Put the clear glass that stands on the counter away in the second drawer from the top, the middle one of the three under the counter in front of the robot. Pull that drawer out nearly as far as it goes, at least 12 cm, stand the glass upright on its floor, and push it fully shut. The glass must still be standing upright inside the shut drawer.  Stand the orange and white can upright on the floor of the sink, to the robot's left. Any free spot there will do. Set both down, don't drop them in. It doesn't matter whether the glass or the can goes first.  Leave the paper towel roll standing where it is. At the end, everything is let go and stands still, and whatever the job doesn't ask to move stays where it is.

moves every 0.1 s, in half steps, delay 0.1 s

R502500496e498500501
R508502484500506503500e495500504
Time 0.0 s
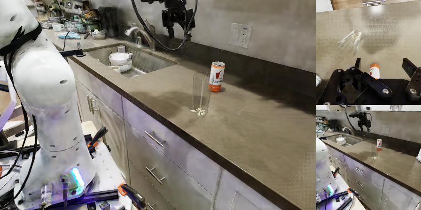C531 R522548440516599500446509584088e424462358

R514506463501512504500e489502506
R521510440501522507500e483502511
R524516417500528510500e475504517
R523518397500534513500e467506523
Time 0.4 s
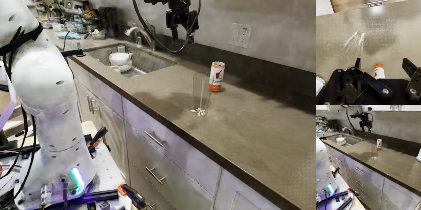C531 R525549434514599499452508587088e424462359

R519518380501540514500e460508530
R515520368502544516500e453510537
R508522359504548515500e452512546
R501524354504550515500e452514556
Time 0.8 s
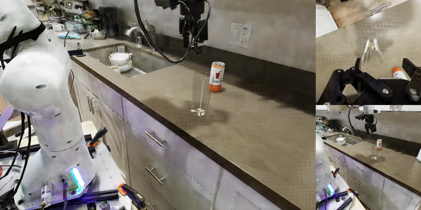C531 R531553417506600497472504596088e422463364

R494528351505552516500e457516565
R487530352505554516500e466518573
R481532357507554515500e475520581
R475534362507554515500e485522584
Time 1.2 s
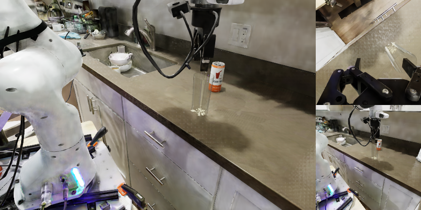C531 R533558394497600500500500600088e419464372

R469534371508552514500e494524586
R467532381507550512500e503524587
R465532392506548511500e510524584
R464528406506544511500e514524578
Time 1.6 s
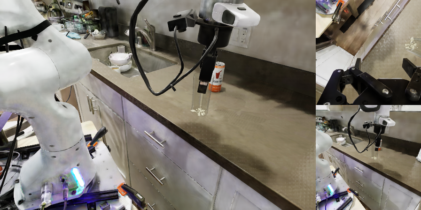C531 R531564374490599507528496596088e421466382

R465526421506540508500e516524572
R467520436505532506500e514522563
R471514451504524505500e511522553
R476508470502516503500e504518543
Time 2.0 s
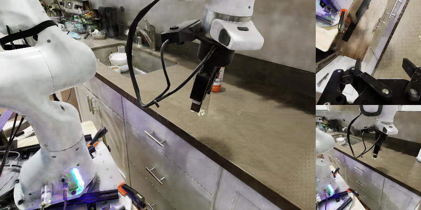C531 R527568361488598512548495588088e425468389

R482502487500508500500e496516534
R486498498
R488496504
R490496503
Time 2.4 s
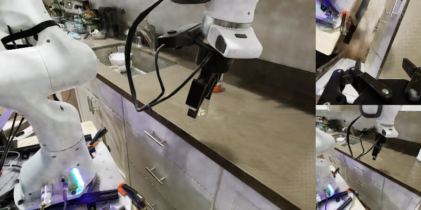C531 R526570358487598514553495585088e426469391

R490496503
R491498502
R494498499
hold
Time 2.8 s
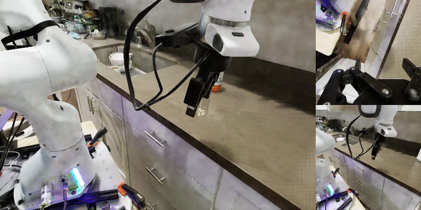C531 R525569358488598513553495585088e425470393

hold
hold
hold
hold
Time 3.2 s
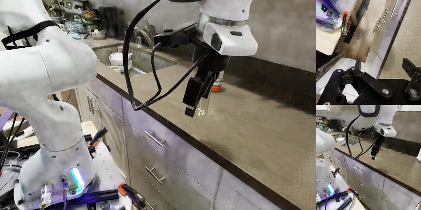C531 R525569358488598513553495585088e425470394

R498522504504504502500
R495544507505506503500
R492584509509512505490
R493614511511518504490
R496640511514522504485
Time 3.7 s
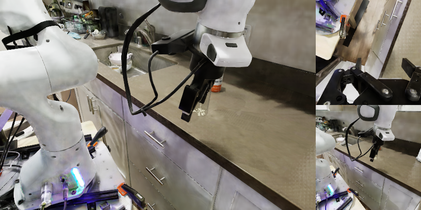C531 R523575360487598516555494583082e427470393

R494654512515526506493
R494658515516528508488
R495660522516530508493
R497660528517528509489
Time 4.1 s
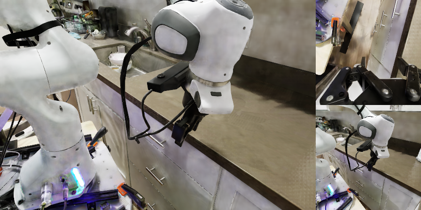C531 R519596360486596523563491577066e437466385

R496660534519528508494
R496660544523524507491
R497662551525520506500
R495662565529516505494
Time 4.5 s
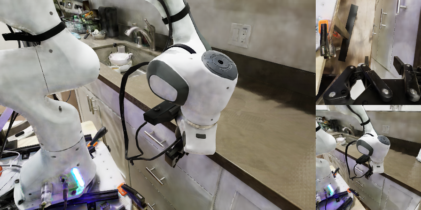C531 R516618361486594530572489569055e454465362

R494664573534514504500
R489666583534510504500
R489666586532508502500
R490664587531502501500
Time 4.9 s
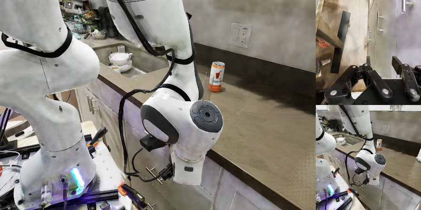C531 R513638368487590543575481563050e473477331

R490662584529500498500
R489662580526498497500
R488660578525498496500
R486658575522496495500
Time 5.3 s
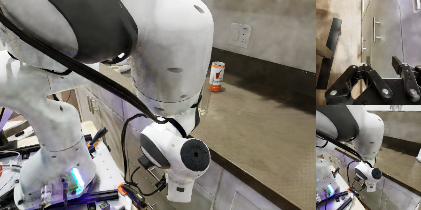C531 R510657378488583555575472560050e487500313

R484656574520496497500
R482652571516496498500
R482648568513496497500
R482626558509496498500
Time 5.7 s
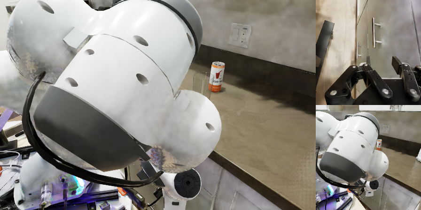C531 R509675387488576564574464557050e493525304

R482604548506496498500
R485574532
R485552520
R486536511
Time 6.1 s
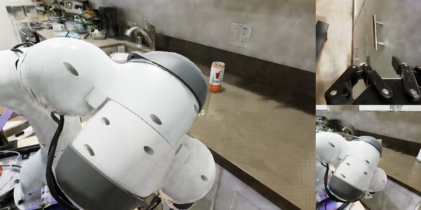C531 R509686393489573568573460555050e494540302

R483528508496496501500
R481526508496496501500
R479524509496496501500
R481524508
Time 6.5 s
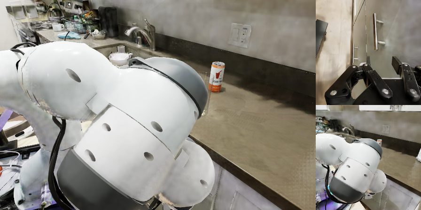C531 R509688393490573567573459555050e494542303

R488518507
R495510504
hold
R503498498
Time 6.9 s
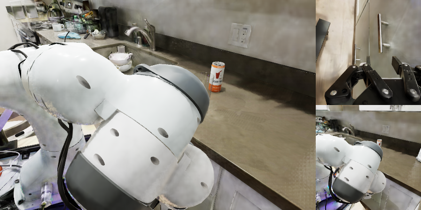C531 R506691394488574566572460557050e496545304

R502496496
R500496497
R499496498
R499496498
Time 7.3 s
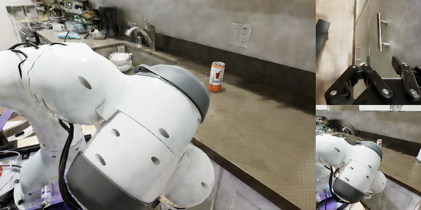C531 R507691394488574566572461557050e496545304

R499496498
R499496498
R499496498
R499496498
R497510510
R496524521
R494540531503498500500
R494554541
R492562542503500500500
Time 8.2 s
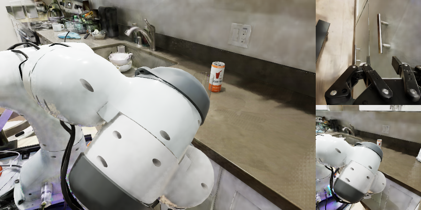C531 R506692396488574566572461557050e496547305

R492564542
R491560537501504502500
R492556535501506502500
R492552529500506503500
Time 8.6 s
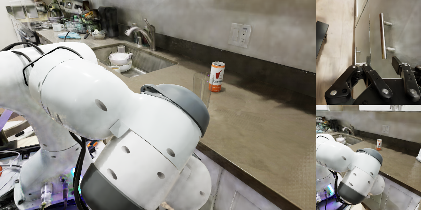C531 R504698400487573567573461556050e497555307

R493548526500506503500
R496538521
R498528514
R496520508498504501500
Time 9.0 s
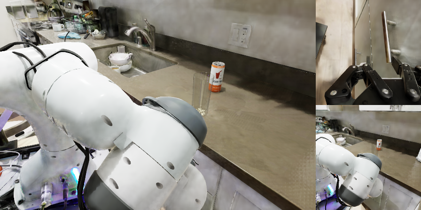C531 R503703403488573568575462554050e497560308

R492514503497504502500
R489512499495506504500
R483510498494506505500
R479508496492508506500
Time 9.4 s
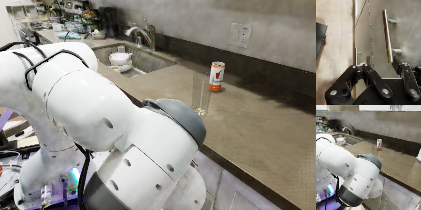C531 R503704403488573567576463554051e497561308

R474508493491508507500
R470508488491508507500
R466508486491508507500
R462506484489508509500
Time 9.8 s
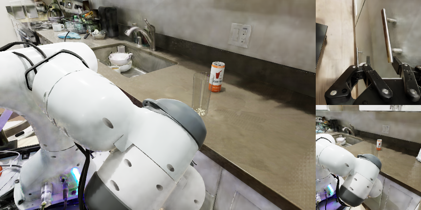C531 R502704403489575566578465552051e497561308

R459506481490508510500
R455506479489508512500
R454506478489506512500
R451504477489506512500
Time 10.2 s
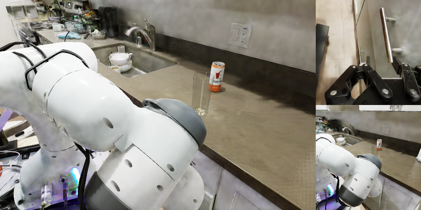C531 R501704401491577564581468550051e497561308

R450504476489506512500
R454504478490504510500
R451504477490504510500
R451504477490504510500
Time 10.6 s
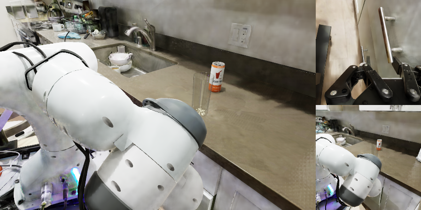C531 R499704400491578561583472548051e497561308

R455504479492504509500
R458504482495502509500
R463504486495500509500
R464504487496500508500
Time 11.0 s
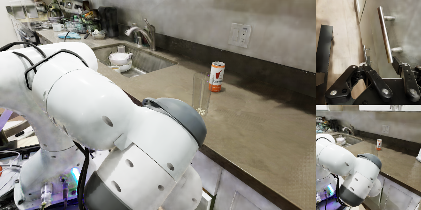C531 R497704399491580560584474547051e497560308

R468504489496500508500
R468504489496500508500
R470504491497498505500
R474504493
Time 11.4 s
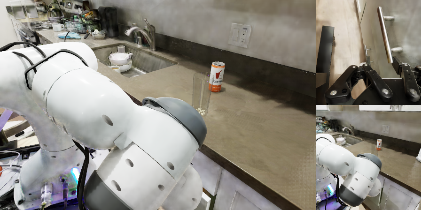C531 R496703398490580560585475547051e497560308

R475504494
R479504496
R483504501
R487502503
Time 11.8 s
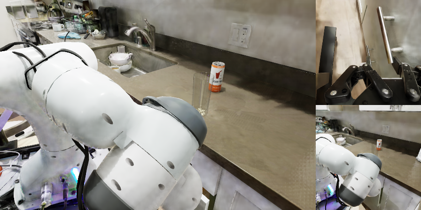C531 R494704397489580559585477547051e497560308

R490502503
R492500503
R497500502
hold
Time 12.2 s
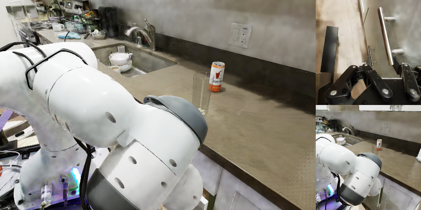C531 R493704397488581558585478548051e498560309

hold
R502498503
R502498503
R502498503
R502498503
R502498503
R502498503
R502498503
R504496502
R504492499
R505488496
R508484494
R510478490
R512472483
R514466479499500498500
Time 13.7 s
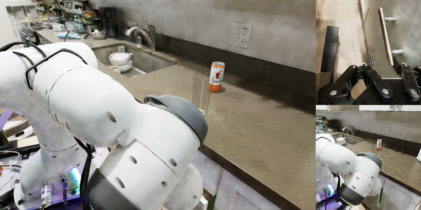C531 R493704397488581558585478549051e498559309

R519462475
R521450468497498500500
R523440461497496502500
R527418453495494504500
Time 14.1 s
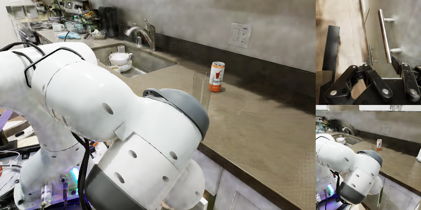C531 R493701394488581557584478549051e498554308

R529398446493492508500
R535378444492490503500
R540364448493488501500
R542354454493488495500
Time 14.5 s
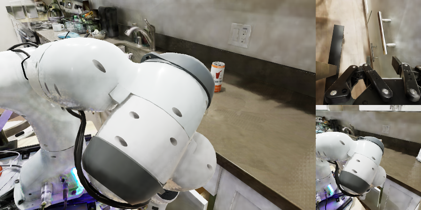C531 R495690387485582555583480553051e499539308

R540348458495490491500
R540346460496492488500
R540346460497494487500
R555386479502498480500
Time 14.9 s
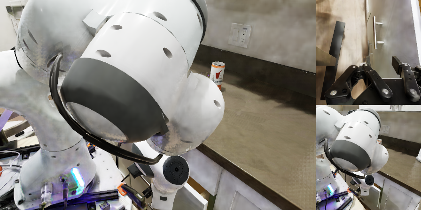C531 R500671382486584553578477558051e495517310

R563424496507500477500
R559460510508500478500
R559484520511500478500
R560498521508500478500
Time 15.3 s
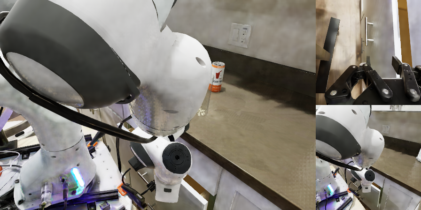C531 R505660381492583555575469558051e488507308

R563504524508502478500
R564506523509504480500
R565506520508504481500
R561504513506504482500
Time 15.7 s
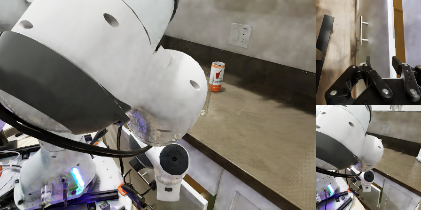C531 R507661384496582557573463558051e486511304

R561504510505504483500
R561502510505504483500
R563502511505504483500
R561502510505504483500
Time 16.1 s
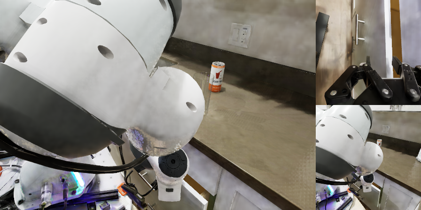C531 R510661386500581559571459557051e486515301

R556500506504504486500
R551500503503504488500
R548498500503504490500
R547498498501504489500
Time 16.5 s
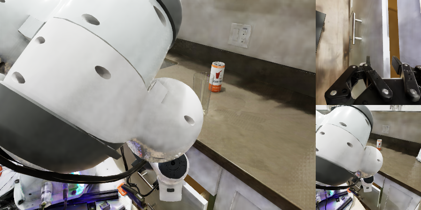C531 R511662387501580560570456556051e485518299

R547496498501504489500
R538498500501504492500
R524498501
R511500501
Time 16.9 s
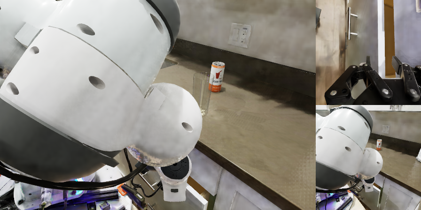C531 R516662386505579561569453555051e485519298

hold
hold
hold
hold
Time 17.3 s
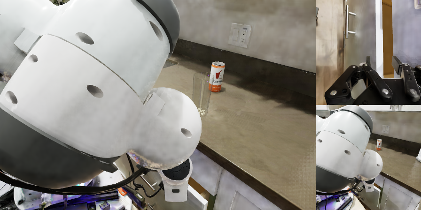C531 R517662387507579561569452555051e485520298

hold
R497512500
R497528500
R496544501
R494558502
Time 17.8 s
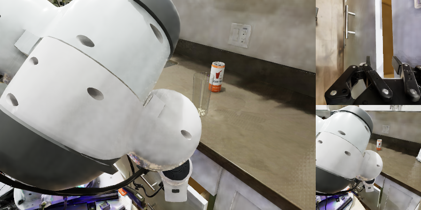C531 R518662387507579561569452554051e485522298

R495562504
R495558504
R493544501497496502500
R489532496495496504500
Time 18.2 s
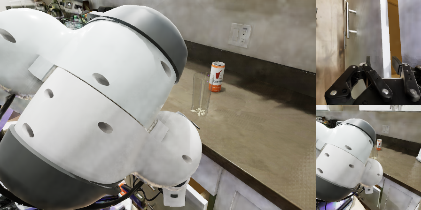C531 R517668387507579561571453552051e486528297

R485520491492494503500
R482514487489494506500
R478510482489496509500
R474508477486496511500
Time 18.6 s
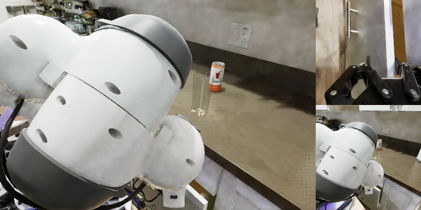C531 R516671388506579561571454553051e488529298

R473506473484496512500
R467504468482496516500
R459504464481496518500
R452504459479496519500
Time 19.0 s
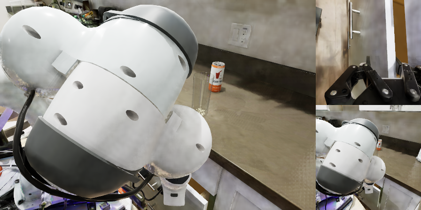C531 R516671388504581558572458555051e491527301

R443502454477496523500
R433502448477498526500
R427500443474498528500
R420500441474496531500
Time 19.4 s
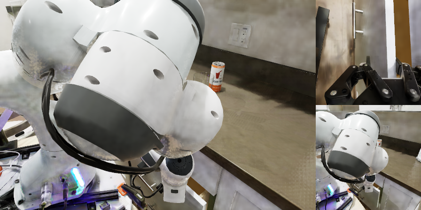C531 R514671386499585552575466557051e495521308

R417498441472496532500
R417496441472496532500
R432494449477498526500
R437490456480498523500
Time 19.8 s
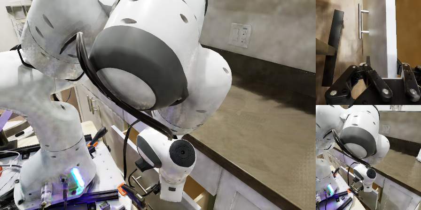C531 R507672381489590542577481560051e500513320

R443488461483500524500
R447486463485500522500
R455486469488498517500
R458486472490498516500
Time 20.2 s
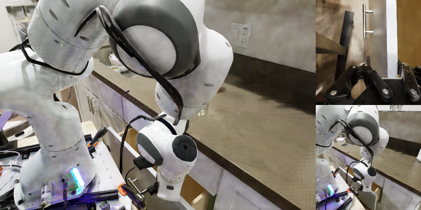C531 R502672377482592536578492561051e503508329

R458486472490500516500
R456486474490500516500
R455486472490500516500
R455486472490500516500
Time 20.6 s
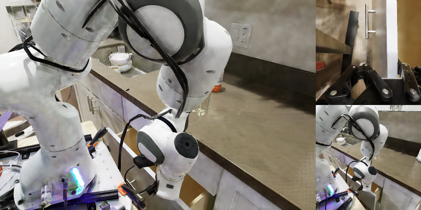C531 R500671375478592532579497562051e504505335

R460486475491500515500
R464486480494500512500
R468486482497500510500
R470486485499502508500
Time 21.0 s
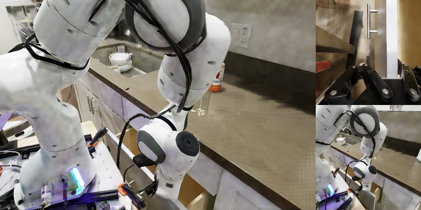C531 R498671374475593529578502562051e504504340

R472486487499502508500
R472486487499502508500
R474486487498500507500
R480488491
